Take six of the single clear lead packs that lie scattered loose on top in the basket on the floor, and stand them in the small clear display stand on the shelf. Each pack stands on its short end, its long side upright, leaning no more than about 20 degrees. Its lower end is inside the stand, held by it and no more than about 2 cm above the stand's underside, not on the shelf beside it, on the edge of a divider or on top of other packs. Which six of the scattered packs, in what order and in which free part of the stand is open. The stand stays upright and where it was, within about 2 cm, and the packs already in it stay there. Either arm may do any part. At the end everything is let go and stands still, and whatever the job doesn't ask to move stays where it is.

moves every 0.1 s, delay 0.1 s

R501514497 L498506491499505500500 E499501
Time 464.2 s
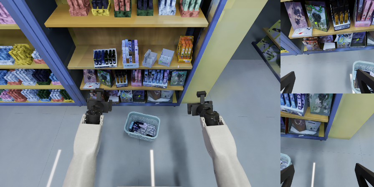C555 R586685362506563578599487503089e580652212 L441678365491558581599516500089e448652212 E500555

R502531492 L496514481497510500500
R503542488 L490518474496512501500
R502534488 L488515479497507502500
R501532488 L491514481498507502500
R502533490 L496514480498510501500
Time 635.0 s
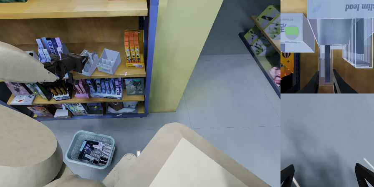C558 R643775256554563556578487439089e573642206 L435619380534543584407501538019e370505295 E540558

L500506498
L500506499e496508497
L500506499e495510497
L501504501
L501504502
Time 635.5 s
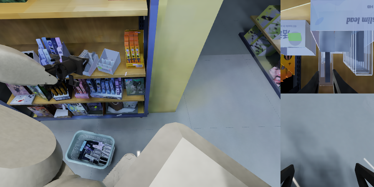C558 R643775256554563556578487439089e573642206 L436621379535543583408501538019e369508294 E540558

L499507501
L499508499
L499508498
L498508498
L498507498
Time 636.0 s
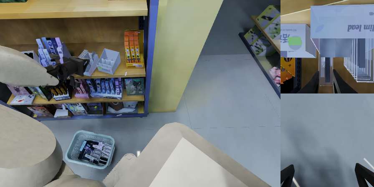C558 R643775256554563556578487439089e573642206 L436623380535542584408501538019e369510296 E540558

L498507497
L498507497
L498506498
L498506498
L499504499
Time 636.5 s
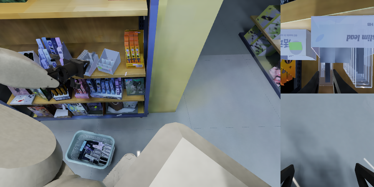C558 R643775256554563556578487439089e573642206 L436625379535542584408501538019e369511296 E540558

L499504499
L499503499
L499503499
L499502499
L499502499
L499502499
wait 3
L500501500500500500514
L500501500500500500512
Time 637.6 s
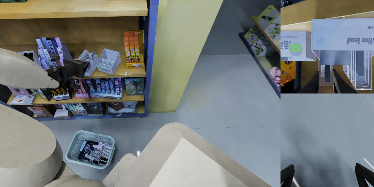C558 R643775256554563556578487439089e573642206 L435626378535542584408501538020e369511297 E540558

L500501500500500500509
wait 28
L499498497
L498494494500499501500
L492483477
L485474462
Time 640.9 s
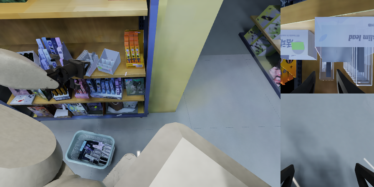C558 R643775256554563556578487439089e573642206 L435624376535542584407501538030e369509295 E540558

L480486459498500501500
L479501466497499502500
L484510469497498502500
L491520472494497502500
L492528478491496503500
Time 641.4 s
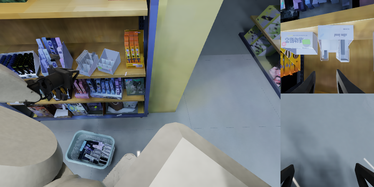C558 R643775256554563556578487439089e573642206 L427621360533546583407500537030e370498287 E540558

L492533481490495503500
L498524486494497502500
L499525487493495502500e504510518
L499530485490493502500e505513522
L499531483489493502500
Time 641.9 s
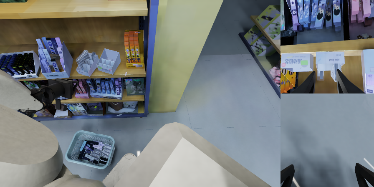C558 R643775256554563556578487439089e573642206 L423633351522558578404500527030e371502293 E540558

L502533481488492502500
L503534483488490502500
L505524488491493501500e504516519
L507525488491493500500e506516520
L501532483488490501500
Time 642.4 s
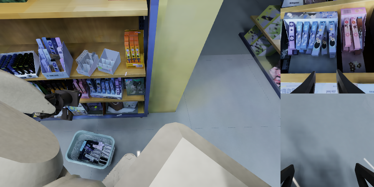C558 R643775256554563556578487439089e573642206 L424647344509573568401501512030e372510301 E540558

L498527484490492501500
L505526487491493499500
L502530486488490500500
L501523491491493500500e504517513
L507525490492493498500e505519515
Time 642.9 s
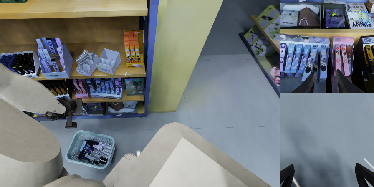C558 R643775256554563556578487439089e573642206 L423661336498585553400500495030e373518307 E540558

L501531484489490499500
L496526485490492501500
L504526487491493498500
L503530485489490497500
L501524492492492498500
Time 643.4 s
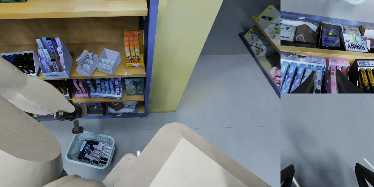C558 R643775256554563556578487439089e573642206 L424673330492592537402500480030e374527312 E540558

L506525490492493497500
L505530486489490496500
L501524491492492497500
L505525491492493496500
L505530486489490495500
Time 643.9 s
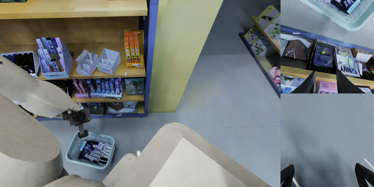C558 R643775256554563556578487439089e573642206 L425685324493598520406501465030e375537314 E540558

L500524491492492497500
L504525489493493496500
L506530486490490494500
L500524492493492496500
L504525490493493495500
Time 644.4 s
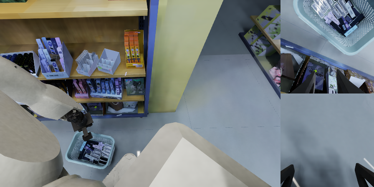C558 R643775256554563556578487439089e573642206 L425696318498600504413500451030e376545316 E540558

L505529485490490493500
L498524490493493496500
L502526487493493495500
L504530484491490493500
L499525488493492496500
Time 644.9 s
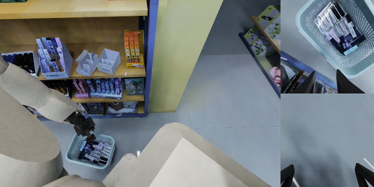C558 R643775256554563556578487439089e573642206 L428709313510599490422502437030e378554318 E540558

L502526486493493494500
L505530484491490491500
L497525490494492495500
L500526484493493494500
L505530483492490491500e503532491
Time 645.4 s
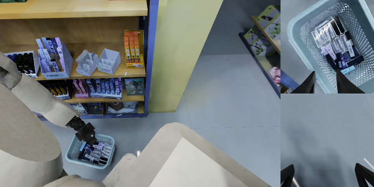C558 R643775256554563556578487439089e573642206 L428721306523595480433501426030e381566318 E540558

L499526490495492495500e501526491
L499530482493491493500e502532488
L497539477492488491500e505541486
L494539476492489493500e506541486
L497538480494493495500
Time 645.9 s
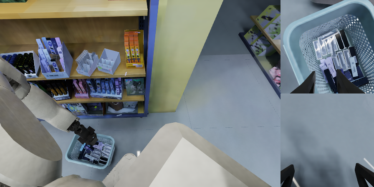C558 R643775256554563556578487439089e573642206 L429733303539589477445502416030e383578315 E540558

L503537490497494495500
L503538500499493496500
L503526498499495498500
L503522494499497499500
L502521496499497499500
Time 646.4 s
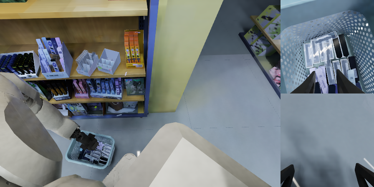C558 R643775256554563556578487439089e573642206 L430748298547585476454500411030e387594309 E540558

L498521502500497499500
L501517500500497499500
L503514498
L503511498499498499500
L501510500
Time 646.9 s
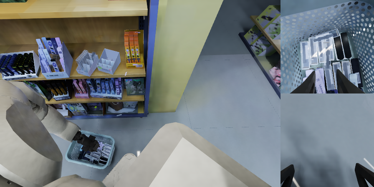C558 R643775256554563556578487439089e573642206 L429755299549584478458500409030e390601306 E540558

L500509501
L500509500500499499500
L502509499
L501507498
L502504499
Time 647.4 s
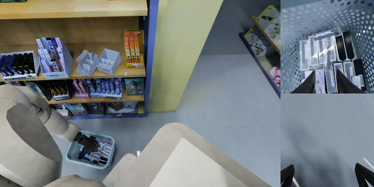C558 R643775256554563556578487439089e573642206 L429759299550584478459501409030e392605304 E540558

hold
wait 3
L502503499
L504505498500499500500
L505507496
L506507495
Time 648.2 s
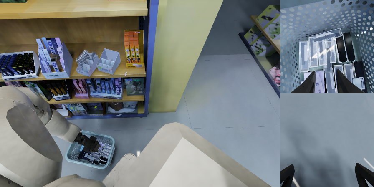C558 R643775256554563556578487439089e573642206 L430760299550584479460501408030e393606303 E540558

L505507495
L504507497
L502508498
L500509500
L501509500
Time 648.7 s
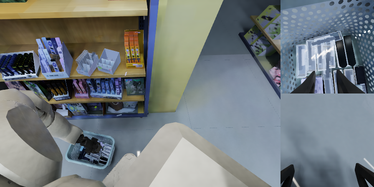C558 R643775256554563556578487439089e573642206 L432763297551584479460501408030e395609302 E540558

L501509500
L502509499
L501509499
L502509499
L502509500
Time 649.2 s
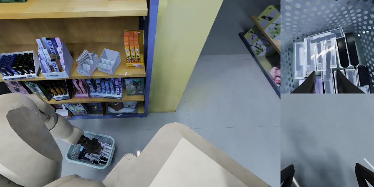C558 R643775256554563556578487439089e573642206 L432767297550584479460501408030e397613300 E540558

L501509500
L501509499
L502509499
L502509500
L502510500
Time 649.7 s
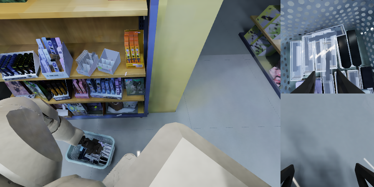C558 R643775256554563556578487439089e573642206 L431770297550584479460501408030e400616298 E540558

L502510500
L502508499
L502507499
L501507500
L501506501
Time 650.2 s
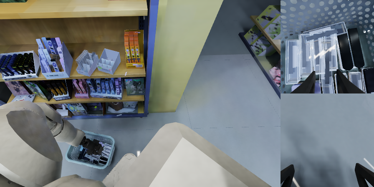C558 R643775256554563556578487439089e573642206 L431774297550584479460501408030e403620296 E540558

L502503500
L502502500
L500501500
hold
L502503501
L502504502
L502505501
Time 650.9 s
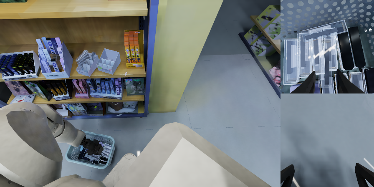C558 R643775256554563556578487439089e573642206 L431775297550584479460500408030e404621295 E540558

L503505501
L503505501
L502505501
L502505501
L502505501
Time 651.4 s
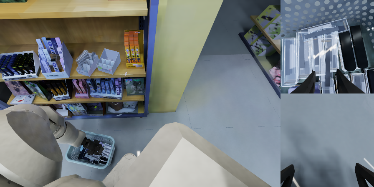C558 R643775256554563556578487439089e573642206 L432777297550584479460500408030e405623294 E540558

L502504500
L502502501
L501502501
L501501501
L501501501
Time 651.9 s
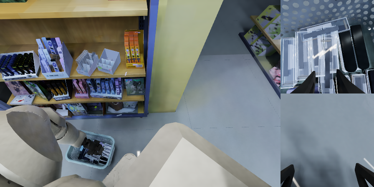C558 R643775256554563556578487439089e573642206 L432778297550584479460500408030e406624293 E540558

L501501501
hold
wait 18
L500502500500499500479
L500502500500499500479
L499501500500500500490
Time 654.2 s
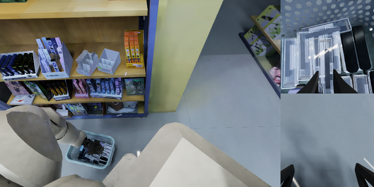C558 R643775256554563556578487439089e573642206 L432777297551584479461501408020e406624293 E540558

L499501499500500500491
L499502499500500500491
L498500500
L497498500
L496493499
L495490497
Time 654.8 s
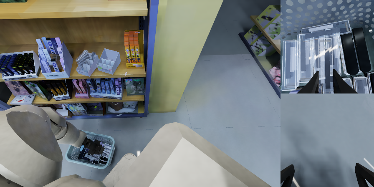C558 R643775256554563556578487439089e573642206 L433777297551583479461501408019e405623294 E540558

L494479497
L493470497
L491461499
L489470503
L491466504
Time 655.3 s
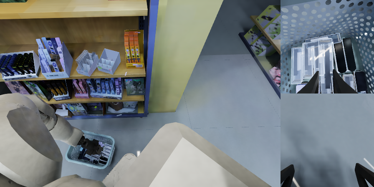C558 R643775256554563556578487439089e573642206 L433766295552583479461501408019e397612300 E540558

L495475502
L500486497
L495499500
L499502498
L499502497
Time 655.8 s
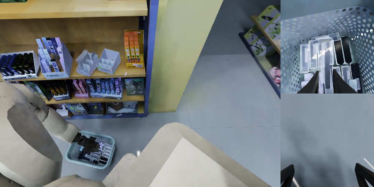C558 R643775256554563556578487439089e573642206 L431756297551583479461501408019e390602305 E540558

L499501498
L499501498
hold
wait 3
L500483500501504502490
L500479500501505502490
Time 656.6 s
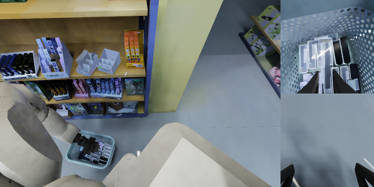C558 R643775256554563556578487439089e573642206 L431755295550584479460501408019e390601305 E540558

L498465504501506502490
L495474511502505503490
L499466512503507504490
L497477510503506504490
L503467508503508504490
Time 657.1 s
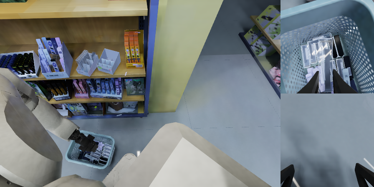C558 R643775256554563556578487439089e573642206 L430741296543587476450500413019e385587311 E540558

L497478511503506505490
L500471513505508506490
L494468522509511510490
L500460520509513509490
L496460525510512510490
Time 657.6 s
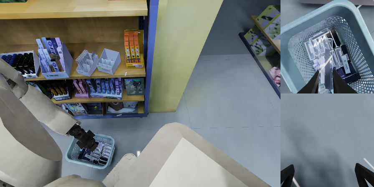C558 R643775256554563556578487439089e573642206 L429727299527594478436500423019e381572315 E540558

L496460525511512510490
L498460523511512509490
L499460522511513508490
L498461522511513508490
L498461522512512508490
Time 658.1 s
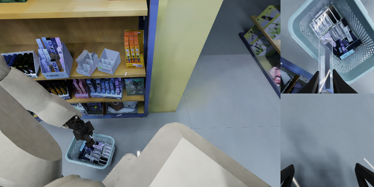C558 R643775256554563556578487439089e573642206 L426708308507599492420501441019e378554318 E540558

L497461521513512508490
L497460520513512507490
L497461520513512506490
L496461521513512505490
L495461520513513505490e504465501
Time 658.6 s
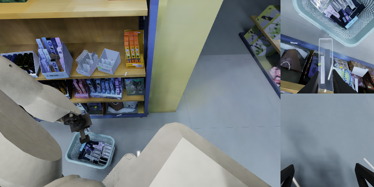C558 R643775256554563556578487439089e573642206 L425688318495599516408502461019e377539317 E540558

L494461519514512505490e506465502
L491459517515514506490e507463501
L489459513513513506490
L490461516513512504490
L494461518514512502490
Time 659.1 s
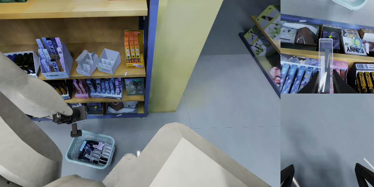C558 R643775256554563556578487439089e573642206 L424671326495592538402502482019e378523317 E540558

L494461517514512502490
L493461517514512502490
L494461518515512501490
L493461518515512500490
L494462517514513500490e501470480
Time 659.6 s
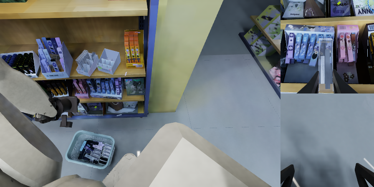C558 R643775256554563556578487439089e573642206 L423651336505578562400503505019e382506315 E540558

L494461519514512499490e497471474
L499456525516513497490e496472470
L504451533518512496490
L504452535517510496490
L508454536516508495490e492484467
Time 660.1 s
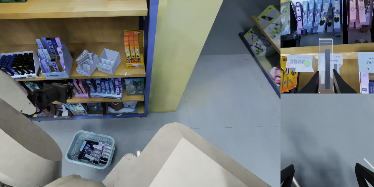C558 R643775256554563556578487439089e573642206 L422631344524561576404503528019e383492305 E540558

L510455538515506495490e486490463
L509468529511504496490e487497472
L506481518507502498490e493499484
L500494508
L498501502
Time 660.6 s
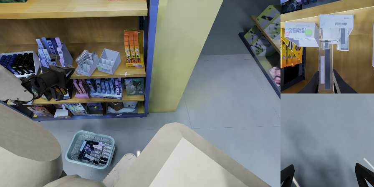C558 R643775256554563556578487439089e573642206 L426615357535543583408503538019e380487294 E540558

L499501502
L498501502
L498501501
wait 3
L503501510
L505500520
L508499525e486514488
L509500524501501501490e482518485
L508499517e482517484
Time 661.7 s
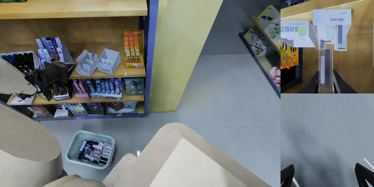C558 R643775256554563556578487439089e573642206 L426615364534545583407501537019e378489293 E540558

L508498517
L507501515
L505504514
L504503508e491513493
L503505502e489515492
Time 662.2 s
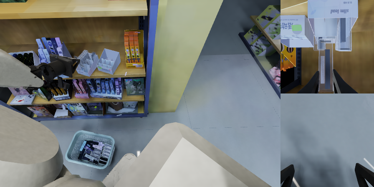C558 R643775256554563556578487439089e573642206 L429615371534544583407500538019e374495290 E540558

L504506502
L505508502
L503509500
L503509499
L502509499e495511500
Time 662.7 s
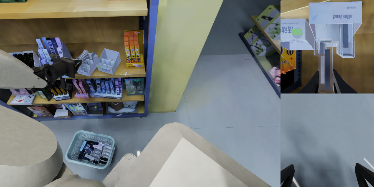C558 R643775256554563556578487439089e573642206 L430617372534544583407500538019e371499290 E540558

L502508499e495510498
L502502501
L503499502
L502500501
hold
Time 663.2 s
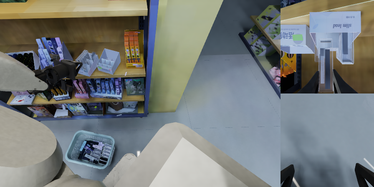C558 R643775256554563556578487439089e573642206 L430620371534544583407500538019e370502290 E540558

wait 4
L503503499
L505505499
L506505499
L505505498
L503506497
L502506497
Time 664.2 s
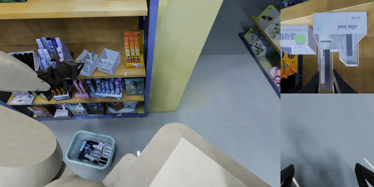C558 R643775256554563556578487439089e573642206 L432621371534544583407500538019e370503291 E540558

L501505498
L500504499
L499503499
L499502498
L499502499
L498502499
L499502499
L499502499
L499502499
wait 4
L501502499
L501503498
L500505498
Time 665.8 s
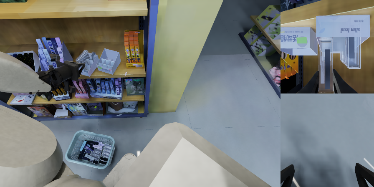C558 R643775256554563556578487439089e573642206 L432622371534543583407500538019e370504292 E540558

L500506499
L501506499
L500506500
L500507499
L499508499
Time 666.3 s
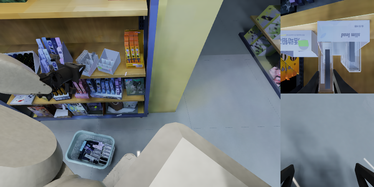C558 R643775256554563556578487439089e573642206 L433623370534544583407500538019e370505293 E540558

L499508498
L498509498
L498507499
L498506498
L498505497
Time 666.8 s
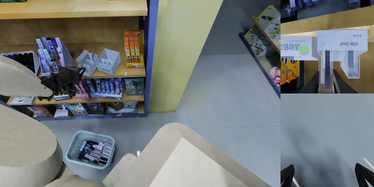C558 R643775256554563556578487439089e573642206 L432626369534543583408501538019e370507294 E540558

L497506496
L497506496
L498506498
L499507500
L500506500
